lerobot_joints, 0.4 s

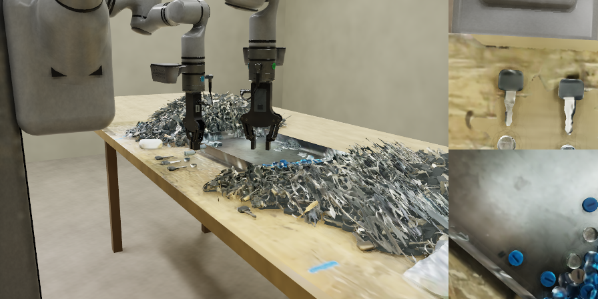R joints 65 82 -123 -74 -104 -94 184, 366 -170 77, 0 -1 -100, 69 -72 1, 26. L joints -76 -103 130 78 110 92 -83, 294 29 39, 1 0 -100, -5 100 0, 11. Camera -143 -946 298, 46 85 -25, 88 -47 0
{"right_j1.pos": 65.5, "right_j2.pos": 82.1, "right_j3.pos": -122.9, "right_j4.pos": -74.0, "right_j5.pos": -103.5, "right_j6.pos": -94.2, "right_j7.pos": 183.8, "right_grip.pos": 40, "left_j1.pos": -76.3, "left_j2.pos": -102.5, "left_j3.pos": 130.4, "left_j4.pos": 77.8, "left_j5.pos": 109.6, "left_j6.pos": 91.7, "left_j7.pos": -83.2, "left_grip.pos": 16}

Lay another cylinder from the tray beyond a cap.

{"right_j1.pos": 65.5, "right_j2.pos": 82.1, "right_j3.pos": -122.9, "right_j4.pos": -74.0, "right_j5.pos": -103.5, "right_j6.pos": -94.2, "right_j7.pos": 183.8, "right_grip.pos": 40, "left_j1.pos": -75.2, "left_j2.pos": -105.2, "left_j3.pos": 132.8, "left_j4.pos": 75.2, "left_j5.pos": 111.4, "left_j6.pos": 88.8, "left_j7.pos": -78.5, "left_grip.pos": 4}
